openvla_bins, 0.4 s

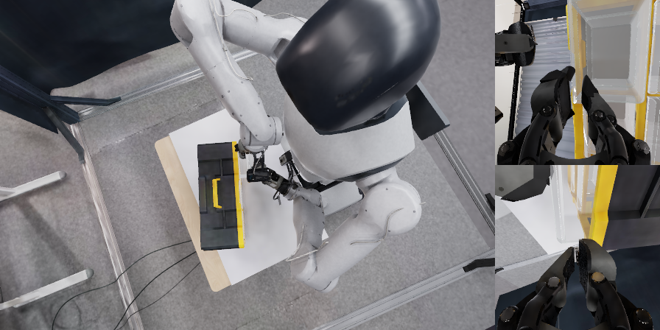R -8 -48 918, -17 17 97, -98 8 -19, 4. L 25 16 979, -86 -50 -10, -26 25 93, 6. Camera 1244, -1 -21 -98

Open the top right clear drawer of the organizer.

128 128 128 128 128 128 0 128 128 128 128 128 128 0
